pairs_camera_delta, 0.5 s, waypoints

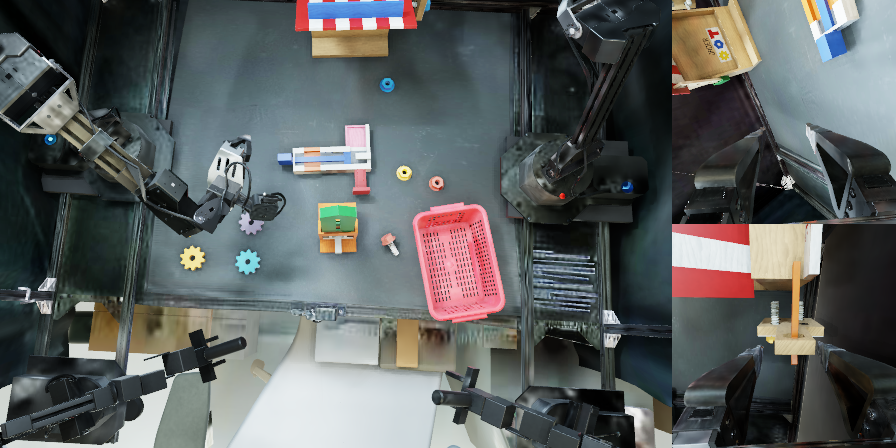R 190 -526 919, -29 19 94, -7 -98 18, 52. L -181 -152 945, 29 -66 69, -31 62 72, 39. Camera 1048, 0 -18 -98

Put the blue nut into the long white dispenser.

R: position x=-106 y=+13 z=-74 rotation rx=+8.0 ry=-23.6 rz=+4.7 grip=+1 | L: position x=-2 y=+80 z=+23 rotation rx=-38.4 ry=-5.1 rz=-7.6 grip=-5
